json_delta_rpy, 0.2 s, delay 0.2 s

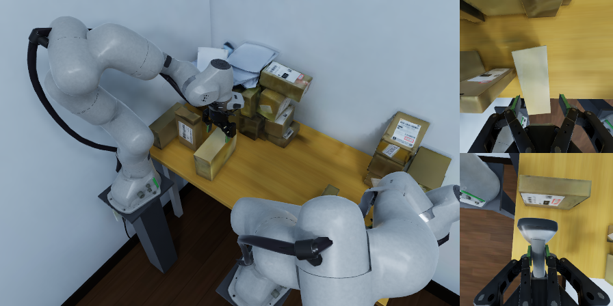R 251 -521 150, -3 36 -93, 99 12 2, 32. L 289 131 170, -2 4 -100, 2 -100 -4, 88. Camera -408 -445 1113, 52 39 -76, 60 -80 0

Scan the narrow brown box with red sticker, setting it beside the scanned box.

{"right": {"grip": 0.00}, "left": {"position": {"x": 0.3, "y": -0.4, "z": -7.9}, "rotation": {"roll": 0.3, "pitch": -0.2, "yaw": -0.1}}}
